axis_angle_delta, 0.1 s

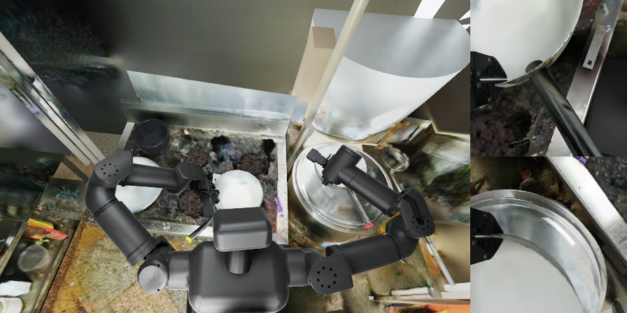R 407 -435 212, 16 -16 -97, 71 -66 23, 4. L 338 91 122, 5 -22 -97, -25 94 -23, 4. Camera -87 27 1232, 52 -3 -85, -1 -100 3

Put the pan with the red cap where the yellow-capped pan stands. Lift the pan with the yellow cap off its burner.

right position: -1.5 3.0 0.7; rotation: 0.00 -0.07 1.00 8.1; gripper: 0.0
left position: 0.8 -3.5 -0.4; rotation: -0.01 -0.14 -0.99 3.5; gripper: 0.0
